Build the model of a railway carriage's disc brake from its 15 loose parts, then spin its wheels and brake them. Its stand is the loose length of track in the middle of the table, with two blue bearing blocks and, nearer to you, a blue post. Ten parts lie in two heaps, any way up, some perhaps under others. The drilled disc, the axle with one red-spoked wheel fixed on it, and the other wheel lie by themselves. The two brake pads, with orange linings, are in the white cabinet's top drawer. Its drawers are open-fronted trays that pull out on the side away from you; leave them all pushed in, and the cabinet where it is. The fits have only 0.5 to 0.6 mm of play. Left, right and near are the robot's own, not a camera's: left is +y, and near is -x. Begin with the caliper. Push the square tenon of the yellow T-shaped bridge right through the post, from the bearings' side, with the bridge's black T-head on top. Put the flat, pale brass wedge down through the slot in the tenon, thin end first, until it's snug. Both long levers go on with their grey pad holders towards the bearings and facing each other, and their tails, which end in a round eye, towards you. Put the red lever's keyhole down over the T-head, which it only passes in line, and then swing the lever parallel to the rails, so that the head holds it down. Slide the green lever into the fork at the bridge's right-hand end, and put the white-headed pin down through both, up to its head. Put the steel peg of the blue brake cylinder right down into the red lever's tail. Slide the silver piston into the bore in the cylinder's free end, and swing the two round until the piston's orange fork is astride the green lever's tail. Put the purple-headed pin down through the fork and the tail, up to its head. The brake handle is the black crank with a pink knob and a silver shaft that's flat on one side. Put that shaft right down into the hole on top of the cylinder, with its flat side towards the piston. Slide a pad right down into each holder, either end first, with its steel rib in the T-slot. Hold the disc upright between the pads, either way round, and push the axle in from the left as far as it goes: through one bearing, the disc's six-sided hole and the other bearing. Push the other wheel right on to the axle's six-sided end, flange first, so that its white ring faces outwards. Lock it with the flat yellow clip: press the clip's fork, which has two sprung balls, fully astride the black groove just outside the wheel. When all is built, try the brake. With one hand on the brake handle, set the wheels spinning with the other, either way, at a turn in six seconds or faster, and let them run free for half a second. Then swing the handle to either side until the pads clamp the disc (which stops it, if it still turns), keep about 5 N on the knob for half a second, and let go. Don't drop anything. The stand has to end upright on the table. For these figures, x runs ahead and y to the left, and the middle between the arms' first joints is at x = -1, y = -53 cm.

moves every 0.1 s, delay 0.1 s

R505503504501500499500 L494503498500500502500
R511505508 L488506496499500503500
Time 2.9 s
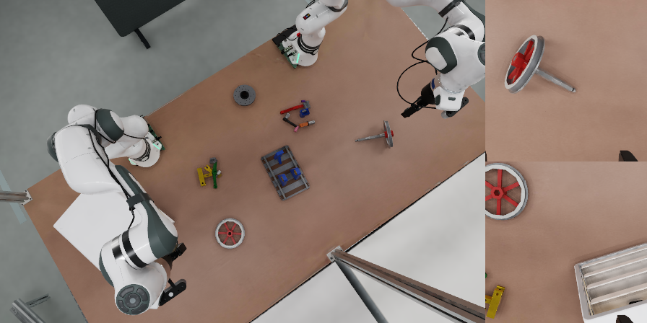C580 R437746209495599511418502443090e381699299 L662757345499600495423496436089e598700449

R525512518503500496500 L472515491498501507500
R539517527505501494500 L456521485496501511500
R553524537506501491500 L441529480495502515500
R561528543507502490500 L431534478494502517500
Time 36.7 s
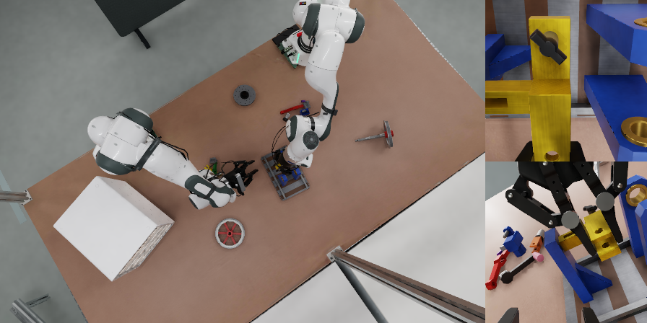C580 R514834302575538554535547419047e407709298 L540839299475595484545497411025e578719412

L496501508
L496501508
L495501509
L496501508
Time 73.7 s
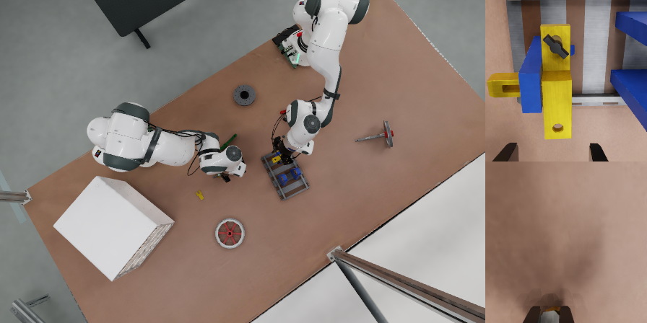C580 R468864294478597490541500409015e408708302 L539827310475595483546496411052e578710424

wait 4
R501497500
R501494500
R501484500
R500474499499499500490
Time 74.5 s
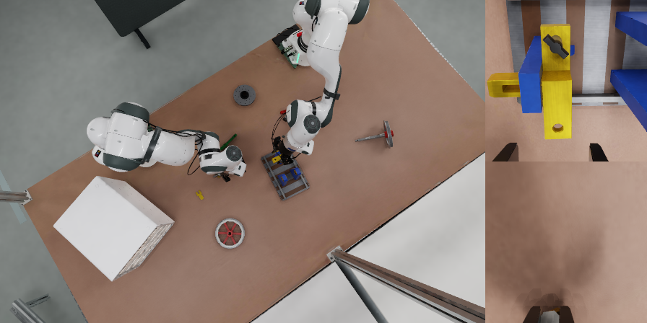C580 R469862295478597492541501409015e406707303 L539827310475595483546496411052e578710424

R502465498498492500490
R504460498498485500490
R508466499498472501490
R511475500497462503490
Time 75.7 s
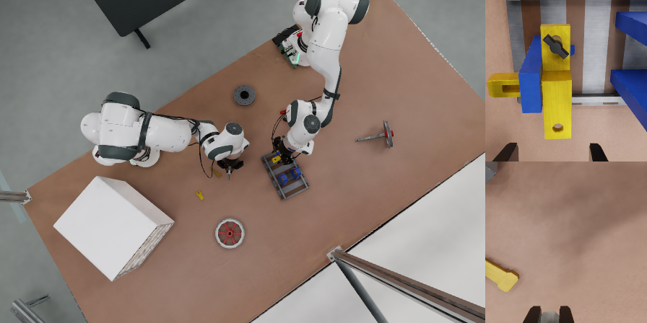C580 R482852297490592463598515512015e406706307 L539827310475595483546496411052e578710424

R519535500496480507490
R514537499497488504490
R511533497498494502490
R510529496498496501490
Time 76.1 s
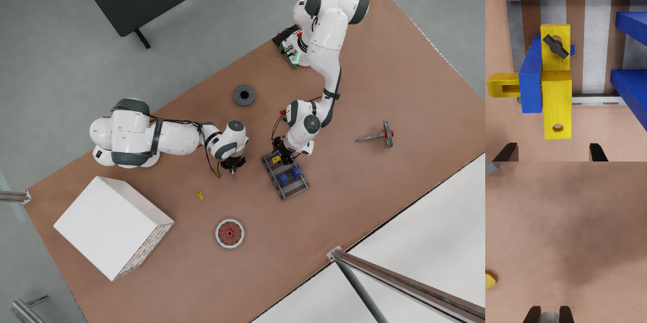C580 R484860297490592461595520524015e412710304 L539827310475595483546496411052e578710424

R510522497498498500490
R510517498497498499490
R510514498497499498490
R509511498497499498490
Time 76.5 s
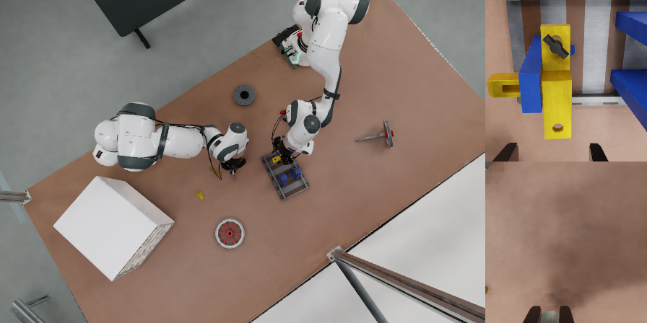C580 R484862297490592461595521525015e414712303 L539827310475595483546496411052e578710424

R509511498497499498490
R508510498497500498490
R508511498497500498490
R507510499
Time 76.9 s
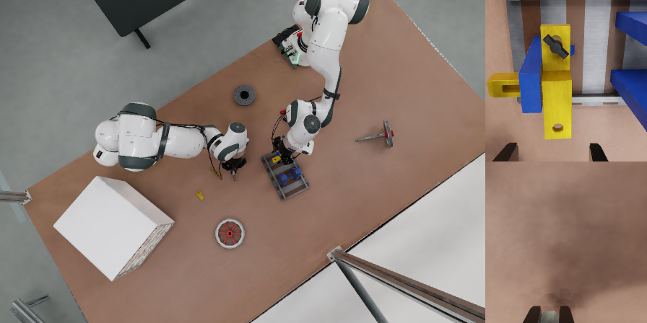C580 R485863297491591460595520525015e415713303 L539827310475595483546496411052e578710424

R505508499
R503505499
R502501499
R500498499
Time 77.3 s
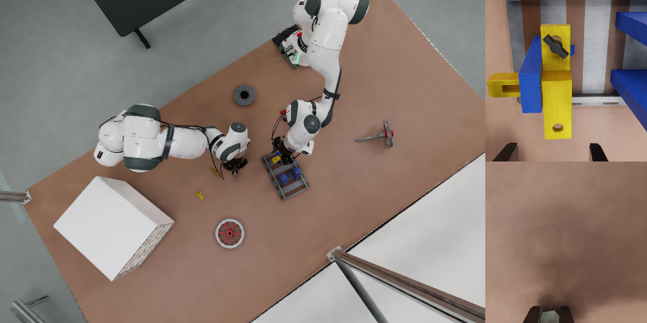C580 R487865297492591459595520525015e418714303 L539827310475595483546496411052e578710424

R499497499
R498497500
R498497500
R498497500
R498497500
R498497500
R498497500
R498497500
R498497499
R498497499
R498497499
R498497500
R498498500
R498498500
R498499500
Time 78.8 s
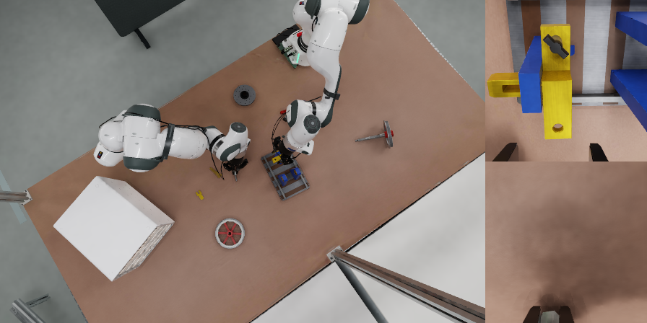C580 R487865296492591459595520524015e417714303 L539827310475595483546496411052e578710424

hold
hold
hold
hold
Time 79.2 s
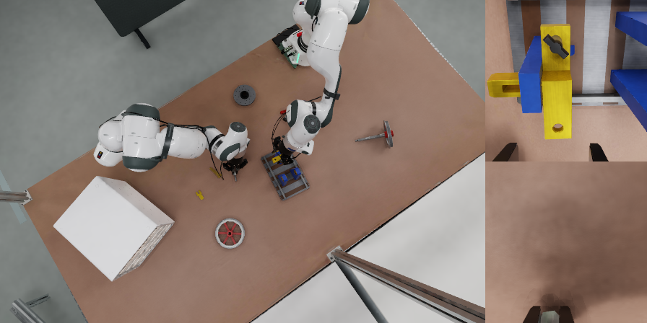C580 R486864296492591459595520525015e417714303 L539827310475595483546496411052e578710424

hold
R501501500501500500514
R501501500501500500508
R502501500501500500508
R502500500
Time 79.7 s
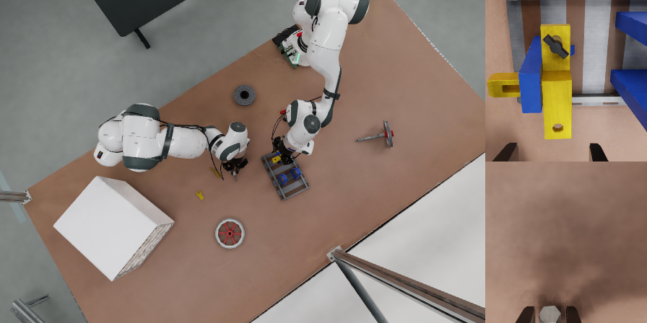C580 R486864296492591459595520525023e417714303 L539827310475595483546496411052e578710424

R503499501
R503497503
R503491505
R504485507
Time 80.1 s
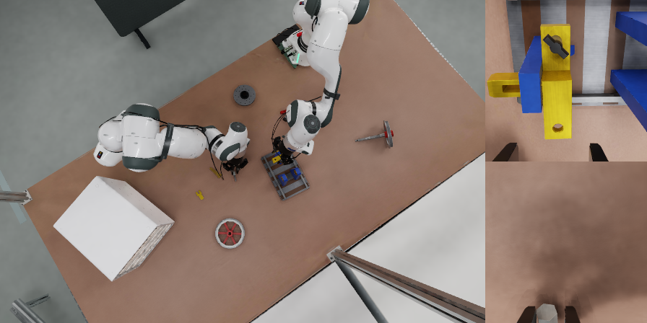C580 R487864297493591459595519525023e416713303 L539827310475595483546496411052e578710424

R502477509501504500500
R501472510503508499500
R498471506506518498500
R496474502509526496500
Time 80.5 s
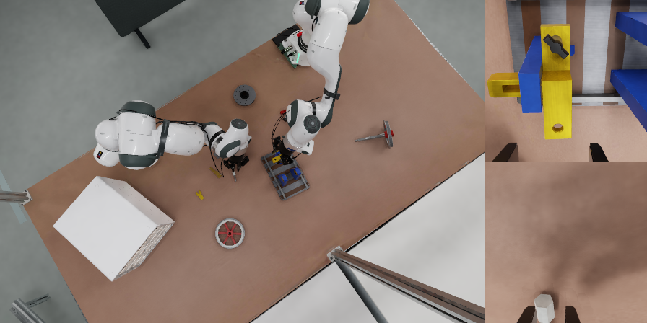C580 R488857300491592461597517517023e413711304 L539827310475595483546496411052e578710424

R493481493512539495500
R492489488514549495500
R491494485514556497500
R494497484513560500500
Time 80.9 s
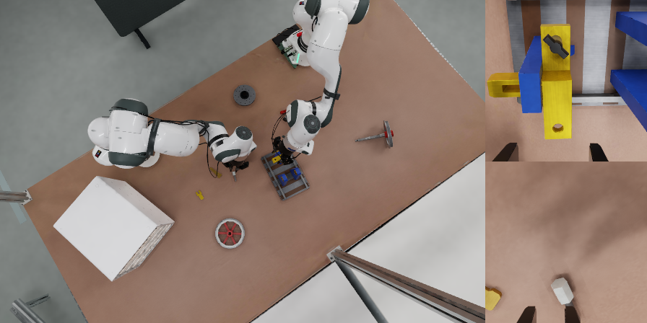C580 R484852296482596479596513476023e408708303 L539827310475595483546496411052e578710424

R497498485511561504527
R499498486510562507527
R502501487509562511525
R503505487509561515511
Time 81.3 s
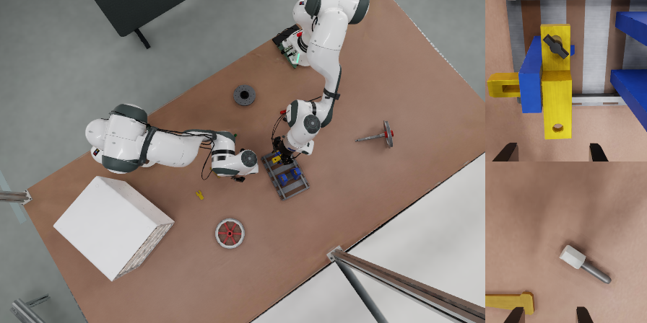C580 R479849291471596502563521425050e407709299 L539827310475595483546496411052e578710424

R505507487508560519500
R506509486507560523500
R507510486505558527500
R508510485504557530500
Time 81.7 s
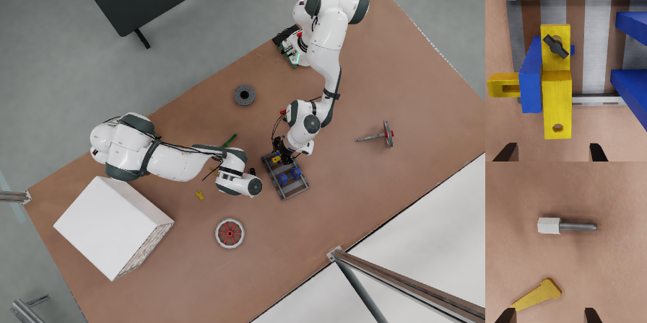C580 R476847285459586530495531405050e412715290 L539827310475595483546496411052e578710424

R509510486503550531500
R510510487502544530500
R511511490501533524500
R512511493501525519500
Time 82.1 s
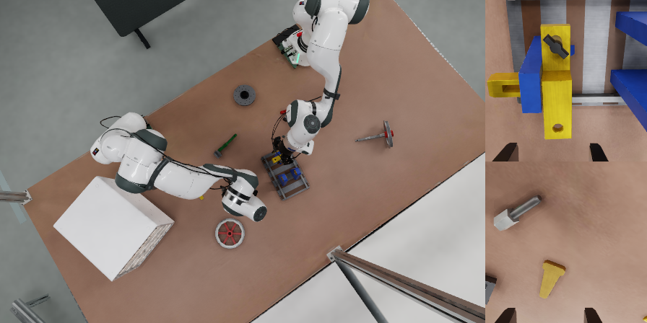C580 R474846281453575547452523416050e417722284 L539827310475595483546496411052e578710424

R512511497501515512500
R512509500501509507500
R511509501501505503500
R510508502501504502500
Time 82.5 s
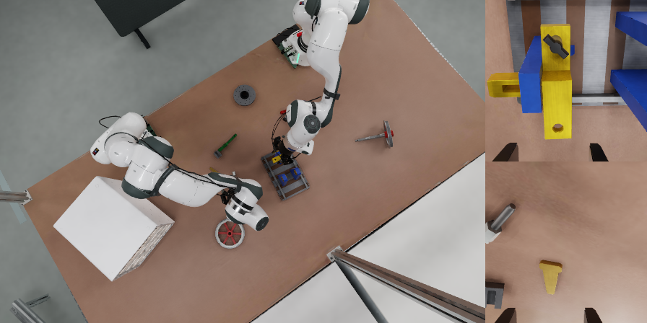C580 R475847280452571552441518421050e420727280 L539827310475595483546496411052e578710424

R509508502502503502500
R509509502502503502500
R508509501
R506508500
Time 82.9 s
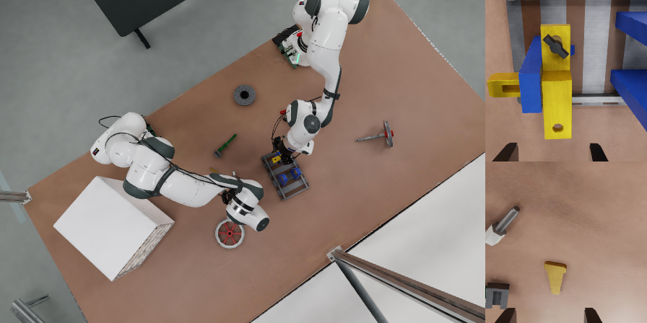C580 R476847281452570554439518423050e421729280 L539827310475595483546496411052e578710424

R503505500
hold
hold
R499497500
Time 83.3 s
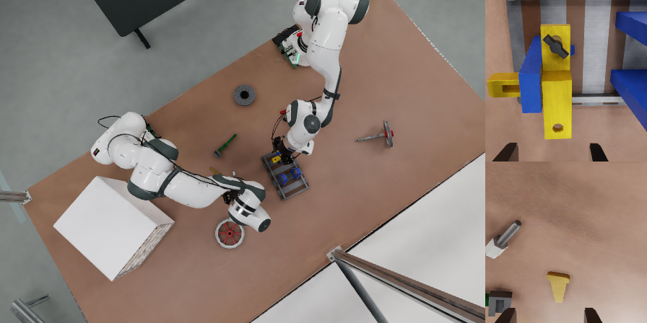C580 R478849281452569555439518423050e423731280 L539827310475595483546496411052e578710424

R499497500
R498498500
R498498501
R498498501
R498498501
R498498501
R498498501
R498498501
R498498501
R498499501
R498499501
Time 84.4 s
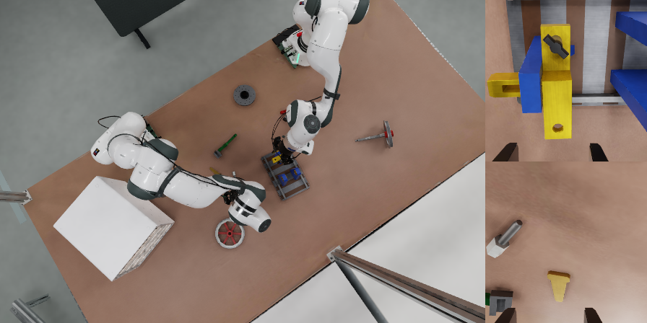C580 R478849281452569554439518423050e423731280 L539827310475595483546496411052e578710424

hold
hold
hold
hold
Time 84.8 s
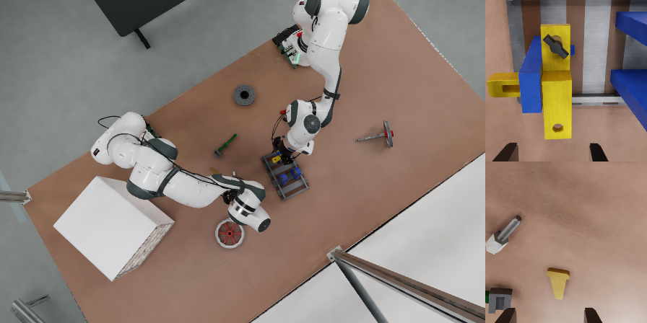C580 R477848281452569554439518423050e422730280 L539827310475595483546496411052e578710424

hold
R498505502499500500500
R496508505497500501500
R491516512494500503500
R486523517492500505500
R481529522490499507500
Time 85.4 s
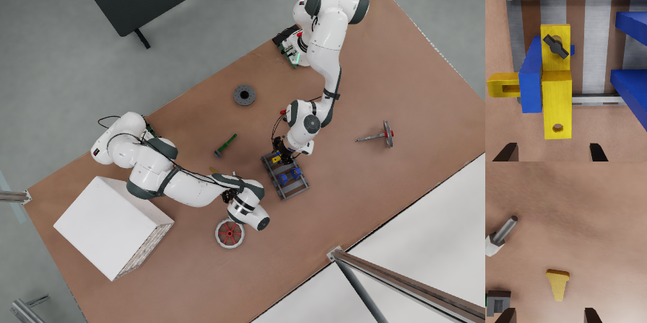C580 R475852285451569553437514424050e423730281 L539827310475595483546496411052e578710424

R477533523488498508500
R477531518489497506500
R478528511490496505500
R483521503492496503500
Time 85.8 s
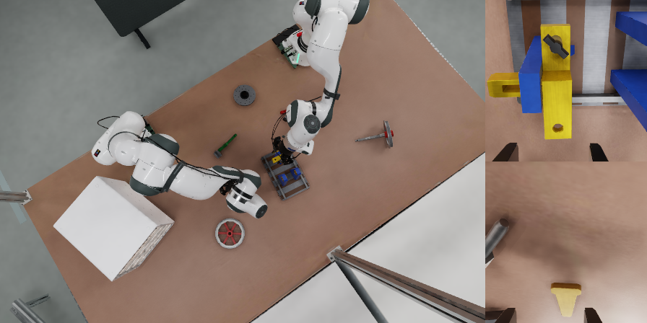C580 R469861294446568549435505424050e424730284 L539827310475595483546496411052e578710424

R486516498493497501500
R491512494495497500500
R493509492495497500500
R495507492496496500500
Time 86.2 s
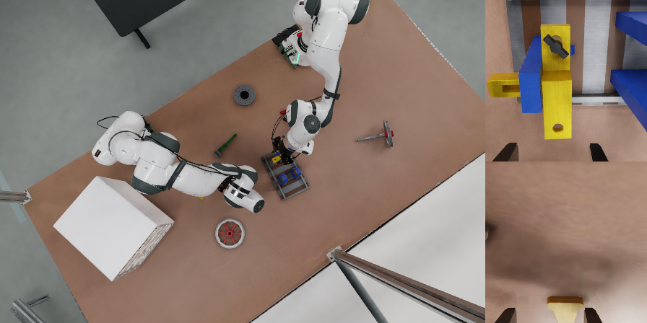C580 R467864295446569549435503424050e425730285 L539827310475595483546496411052e578710424

R496506492496496500500
R497505492496496500500
R498505491496496500500
R498504491496496500500
R498504491496496500500
R498504491496496500500
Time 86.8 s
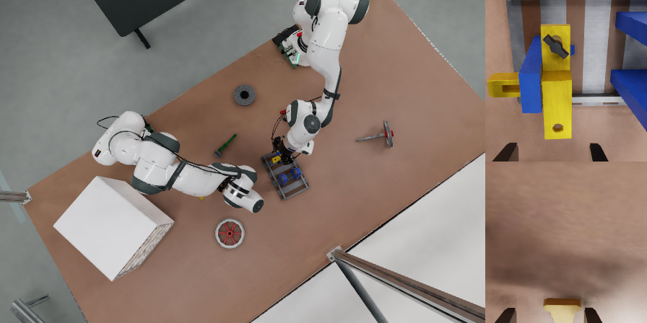C580 R466865294445569547436502423050e425730285 L539827310475595483546496411052e578710424

R499504493496497500500
R500503496497498500500
R500501498
hold
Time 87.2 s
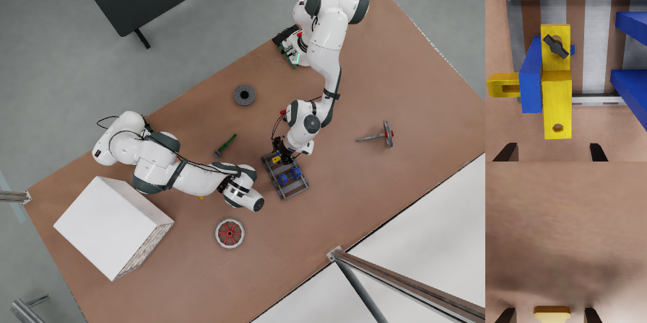C580 R466865293444570544438500422050e425730285 L539827310475595483546496411052e578710424

hold
hold
R500500499500500500460
R500500500500500500460
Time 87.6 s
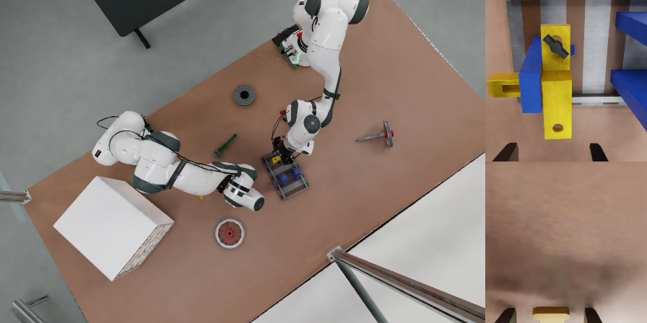C580 R466865293444571544438499422048e425730285 L539827310475595483546496411052e578710424

R500500500501500500460
R500500501501500500470
R500500501501500500475
R500500501501500500475
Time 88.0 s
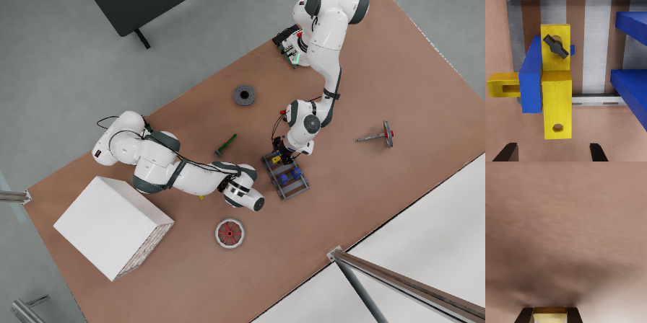C580 R466865293444571544438499422026e425730285 L539827310475595483546496411052e578710424

R500500501501500500475
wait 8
R500497501 L503495503500498502500
R500494501 L506489505499496504500
R500483501 L513475512498491509500
R501472501501500499490 L521463519496487513500
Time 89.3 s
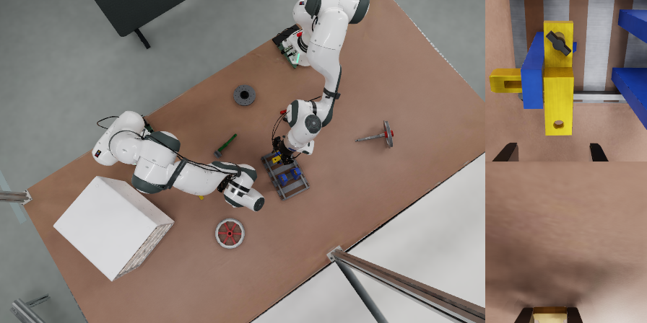C580 R466865293444570544438499422026e425729286 L539825310471594482550498413052e579708426

R510457504502498493490 L530452528496482518500
R519446508503496487490 L537446536495478522500
R534441516505492475490 L542455543496475526500
R544440524506490466490 L545468548498474528500
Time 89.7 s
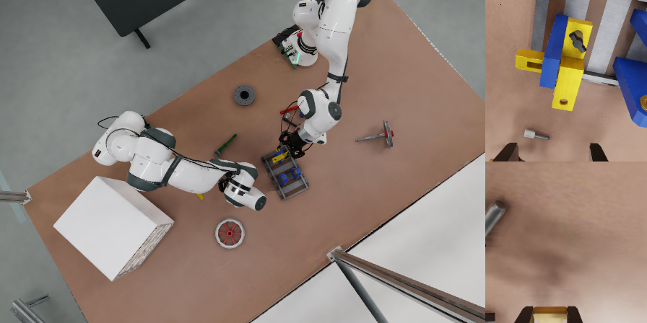C580 R471854293449575543442507419026e420723289 L547810315454583470566510426052e583702438

R556446529505486457490 L543488549500476529500
R561451531504483452490 L540502547502479528500
R563455531501480450490 L532508536502484523500
R564458530499479450490 L524508527502489517500
